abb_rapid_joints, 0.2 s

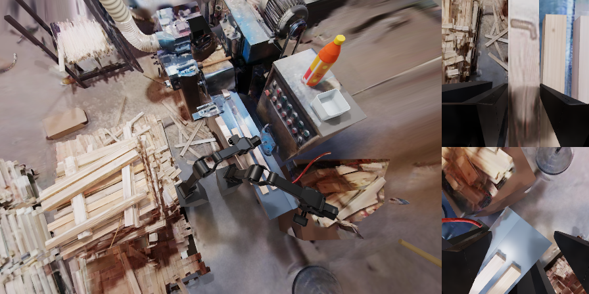R joints -138 109 103 -70 0 0, -303 -419 174, -18 -16 -97, -68 73 1, 86. L joints -78 118 91 -62 -23 -84, 148 -233 73, 38 6 -92, 12 -99 -1, 38. Camera -148 -20 1140, 30 -12 -95, -35 -94 1
T_ROB_R: MoveAbsJ [-137.7,108.8,103.3,-70.5,0.2,-0.4], vmax, fine, tool0;
T_ROB_R: g_MoveTo 86.0;
T_ROB_L: MoveAbsJ [-78.1,118.1,91.4,-61.9,-22.5,-84.1], vmax, fine, tool0;
T_ROB_L: g_MoveTo 37.9;

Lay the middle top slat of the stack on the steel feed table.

T_ROB_L: MoveAbsJ [-77.9,117.7,86.3,-53.9,-21.6,-81.1], vmax, fine, tool0;
T_ROB_L: g_MoveTo 0.4;
